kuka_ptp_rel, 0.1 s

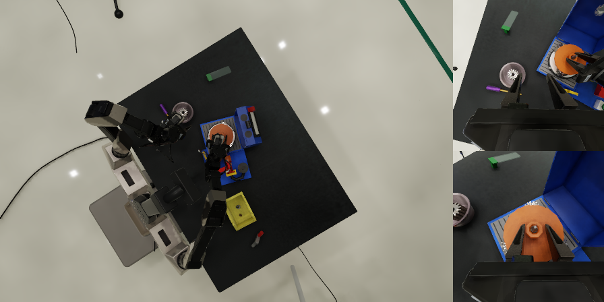R joints 52 125 -99 -15 -21 -17, 437 117 80, 60 56 -57, 68 -73 0, 42. L joints -48 65 -50 8 51 -28, 323 250 191, 72 14 -68, 20 -98 0, 53. Camera 382 -31 1459, 3 5 -100, 85 -52 0

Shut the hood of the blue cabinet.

R: PTP_REL {A1 0.70, A2 -2.21, A3 1.55, A4 1.12, A5 -0.84, A6 0.12}
R: GRIP(42.5)
L: GRIP(53.6)
